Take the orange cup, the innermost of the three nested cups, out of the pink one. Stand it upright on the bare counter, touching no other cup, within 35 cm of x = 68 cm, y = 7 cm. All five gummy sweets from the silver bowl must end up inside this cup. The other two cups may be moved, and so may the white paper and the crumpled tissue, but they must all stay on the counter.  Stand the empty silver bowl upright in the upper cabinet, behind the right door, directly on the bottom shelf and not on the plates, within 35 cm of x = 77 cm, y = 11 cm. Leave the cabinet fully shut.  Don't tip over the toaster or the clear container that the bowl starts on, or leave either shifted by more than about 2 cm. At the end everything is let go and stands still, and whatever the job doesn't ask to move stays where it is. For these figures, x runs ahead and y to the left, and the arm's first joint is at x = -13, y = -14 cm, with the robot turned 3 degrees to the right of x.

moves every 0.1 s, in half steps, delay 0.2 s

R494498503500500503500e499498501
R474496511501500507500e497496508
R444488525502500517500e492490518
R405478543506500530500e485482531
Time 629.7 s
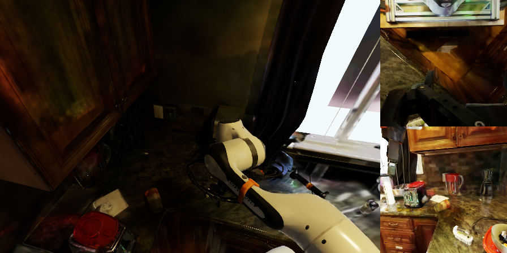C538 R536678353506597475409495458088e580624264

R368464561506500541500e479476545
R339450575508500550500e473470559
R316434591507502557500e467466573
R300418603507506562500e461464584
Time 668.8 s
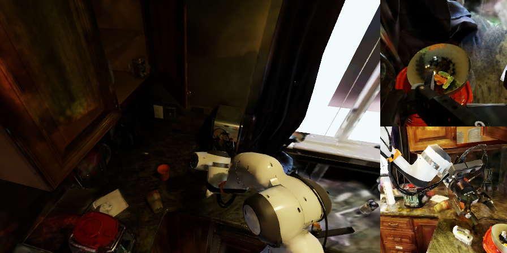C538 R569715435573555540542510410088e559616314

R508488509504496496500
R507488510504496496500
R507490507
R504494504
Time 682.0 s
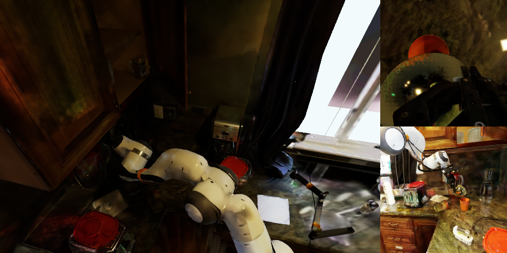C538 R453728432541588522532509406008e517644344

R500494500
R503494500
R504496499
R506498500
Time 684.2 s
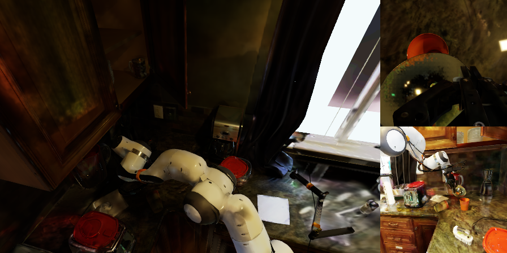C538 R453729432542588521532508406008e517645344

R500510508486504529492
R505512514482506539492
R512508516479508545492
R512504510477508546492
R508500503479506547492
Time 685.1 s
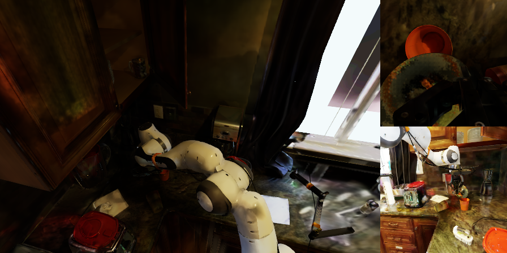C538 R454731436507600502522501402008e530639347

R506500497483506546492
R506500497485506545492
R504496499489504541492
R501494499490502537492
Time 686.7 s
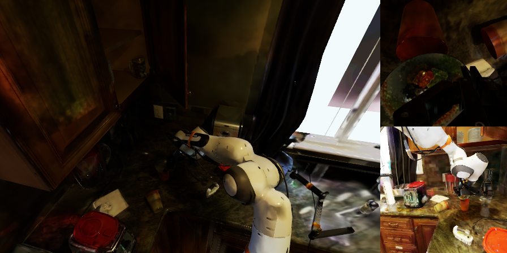C538 R461731437434573482511486402008e552634351

R491492508495502538492
R490492507495502541492
R491490505495500541492
R490488504496500542492
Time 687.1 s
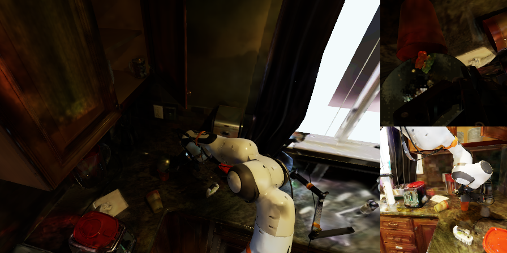C538 R463732437423562484508485402008e557634352

R489482505498498532492e521522525
R486478505498496524492
R481474504501494516492
R479472504501492513492
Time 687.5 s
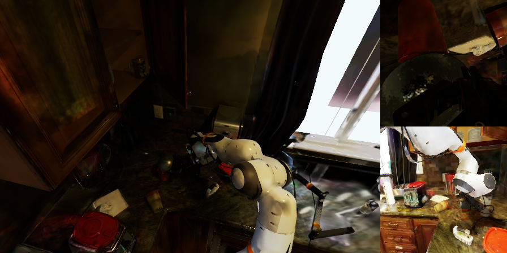C538 R464734437415550485507483402008e560636355

R481472504502492511492
R480474505502494511492
R484478509503496509492
R487484510501496507492
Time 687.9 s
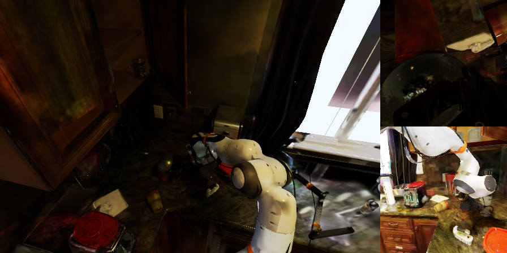C538 R464733437413547484509483402008e561637355

R493492507
R497500506
R500506503
R501506501
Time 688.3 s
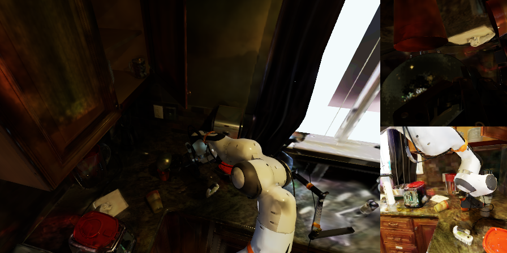C538 R462730437412545483511484402008e561637356

hold
hold
R503498497
R503498497
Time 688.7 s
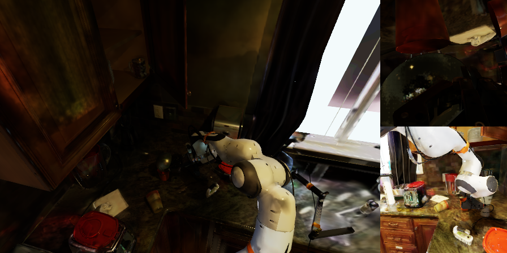C538 R462731438412543483511484402008e561639357

R503500497
R504500496
R504500496
R504500496
R503500497
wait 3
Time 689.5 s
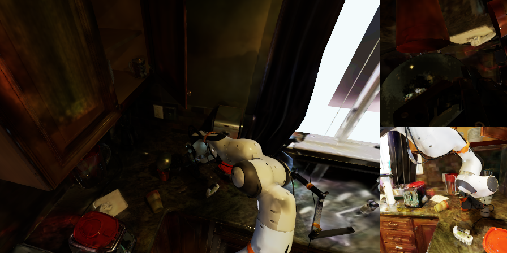C538 R462731438412544483512484402008e561638357

hold
R499474493513494493492
R495452489527486488492
R493430484537480484492
R489418483544476483492
R492418483549476482492
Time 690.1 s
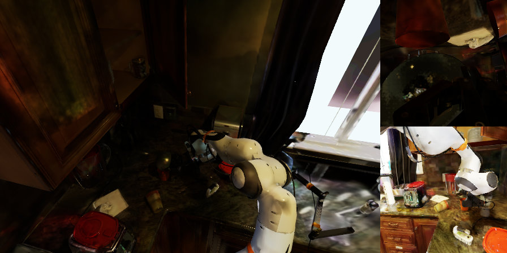C538 R462728438414547482515490402008e560636355

R495424483549476482492
R500428483549478482492
R505434485550478483492
R508438485551480482492
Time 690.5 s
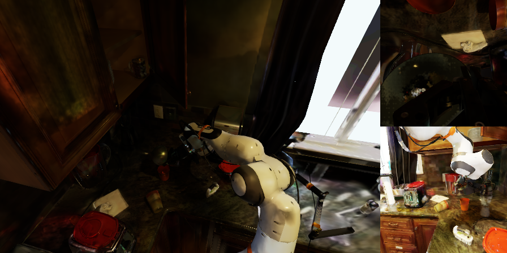C538 R460714436421558483528510405008e558629346

R506440486551480482492
R505442487552480479492
R502442490552482479492
R499444496553482480492
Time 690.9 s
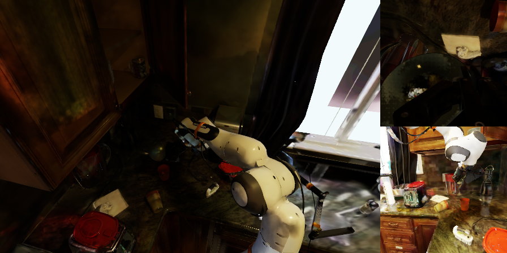C538 R461703433428568488541529414008e555624336

R497444497553482480492
R496446501553482480492
R493444504553482480492
R490444507553482480492
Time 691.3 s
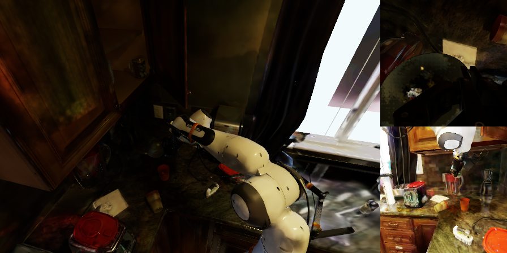C538 R460693432436577498554543428008e553620327

R490442510552482479492
R488442514552484479492
R487440518552482479492
R484438524550482480492
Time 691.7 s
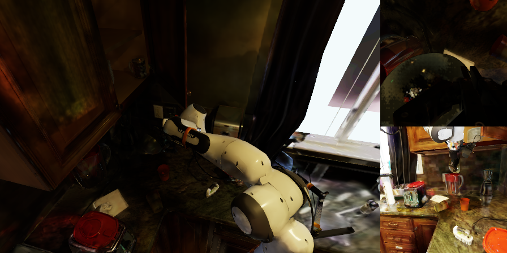C538 R459683432446583512567551446008e551618319

R484436526550480480492
R482432536549478482492
R480428543549478482492
R480424552547476483492
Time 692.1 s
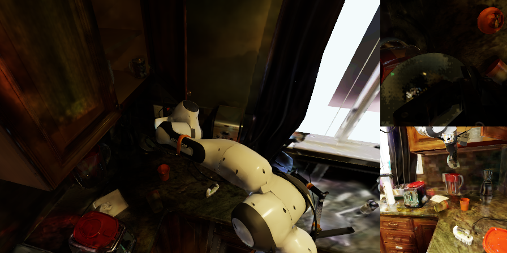C538 R459675433455585527578552466008e550617314

R477420557547476483492
R474416569547474486492
R467412578547474486492
R461406592547472489492
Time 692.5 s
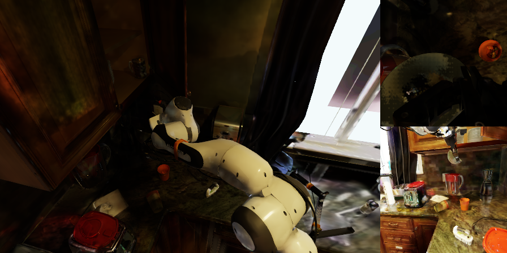C538 R459664439463583543588546486008e549616313

R452402603546472490492
R446394614545470493492
R440388620545468496492
R439382616544466500492
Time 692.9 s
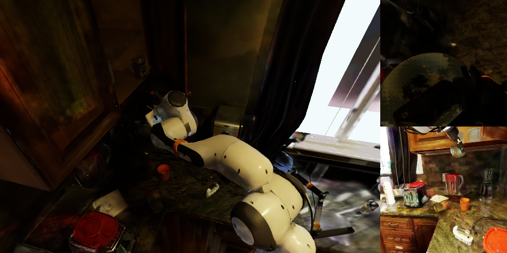C538 R458650449467575558593536507008e549617317

R440378611544466500492
R448382588540462501492
R456388567538458503492
R453394552539456504492
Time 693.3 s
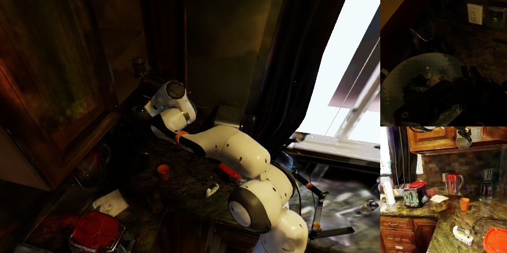C538 R454633463463562569593525527008e550620327

R451396544538456508492
R432416545532462516492
R421432553526468522492
R423450559521474525492
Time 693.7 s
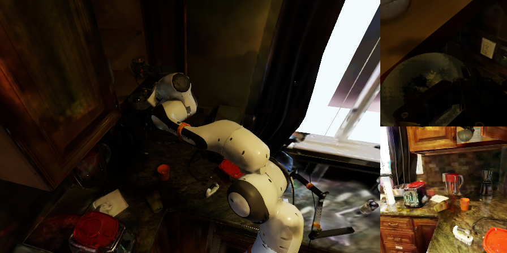C538 R448618468451550571586514549008e550624335

R416472565513482529492
R409486569508488531492
R412496564505492531492
R404504558503496533492e410610582
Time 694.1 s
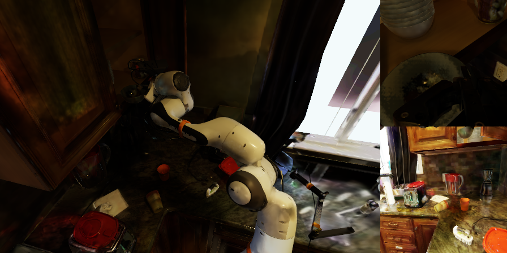C538 R439611472441540570579513559008e548631346

R401508555502498534492e390622570
R421508550501500530492
R428516540498500530492
R437522532498500527492
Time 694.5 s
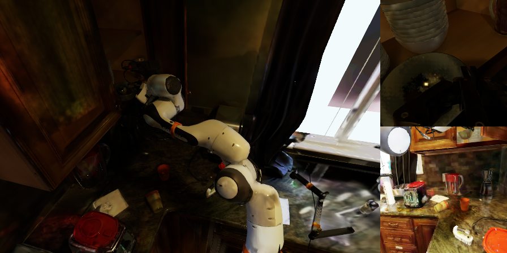C538 R426611477436532570576518562008e539642355

R450520525499502523492
R453520520499502520492
R460520516501504518492
R464522515500504517492
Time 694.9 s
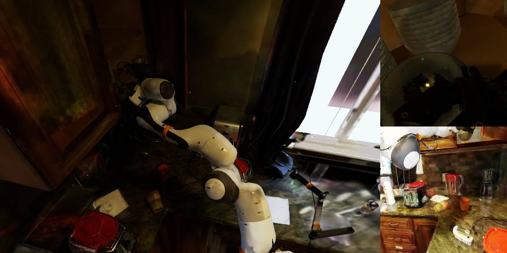C538 R417613479433527569574524563008e529651359

R470522515501502516492
R474522513500502514492
R478524515500502511492
R480526514500502511492
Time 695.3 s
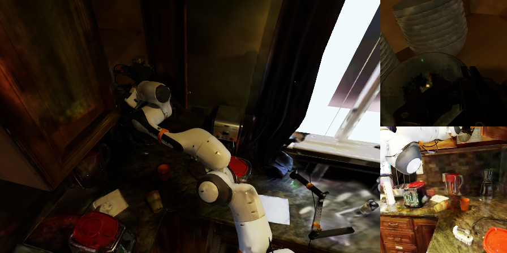C538 R412614479432525569573526563008e524655359

R480528514500502508492
R481526512500502508492e466542502
R484522512500504508492
R487522512498502510492
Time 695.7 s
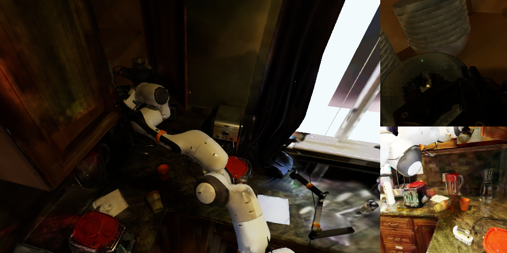C538 R410616479432524569573527563008e522658359

R491526514494502508492
R494524514494502508492
R494522511496502507492
R493522510494500505492
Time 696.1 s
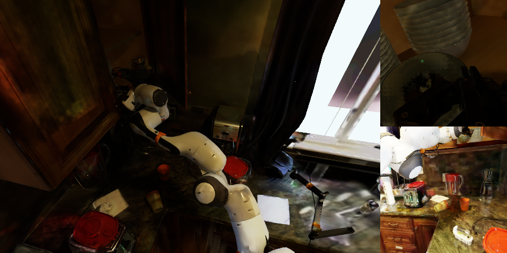C538 R409616479432522570573526563008e520660359

R493520507496500504492
R494514505e493510501
R497508503
hold
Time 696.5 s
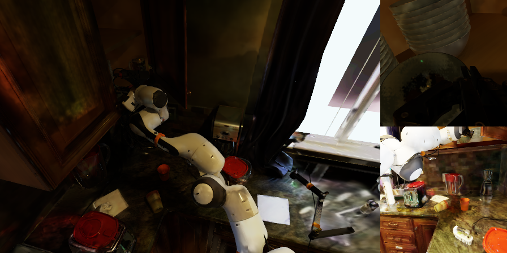C538 R408618480432522570573529562008e518662359

R501494499
R504494499
R504494499
R501496499
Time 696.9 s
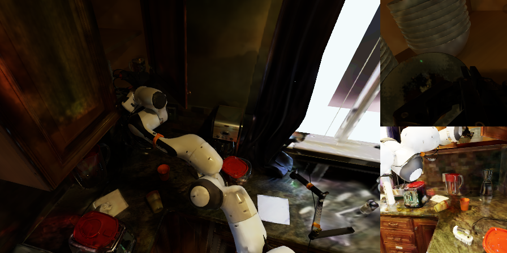C538 R408619480432522570573530562008e517663358

hold
R497504497
R497504497
hold
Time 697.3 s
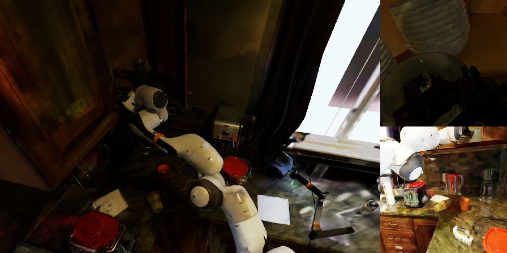C538 R409618480432522570573530562008e517663358

hold
hold
hold
hold
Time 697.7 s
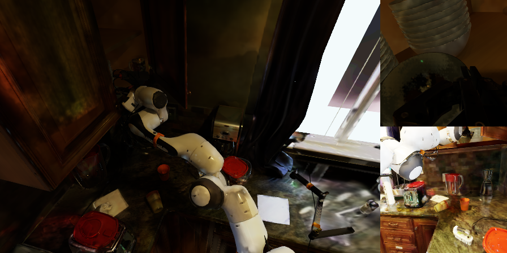C538 R408619480432522569573529562008e518662359

hold
hold
hold
hold
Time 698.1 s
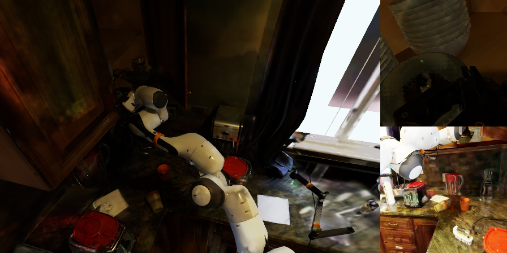C538 R408619480432522569573529562008e519661359

R500500500501500501519
R500500500500500500519
R500502500500500500518e500502500
R501502501500500500510
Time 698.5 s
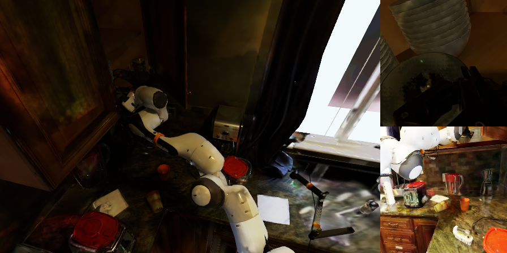C538 R408618480431522569572530562012e519661359

R501504504
R501512507
R501514507e493508498
R501510507
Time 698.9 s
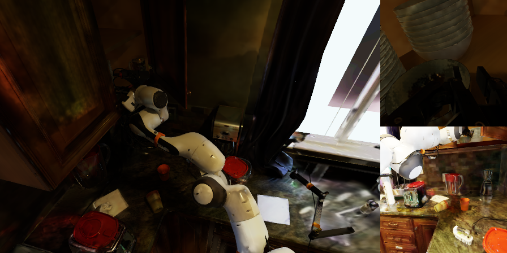C538 R408617479431521569572530563027e519661359

R503504506
R504500504
R503496503
hold
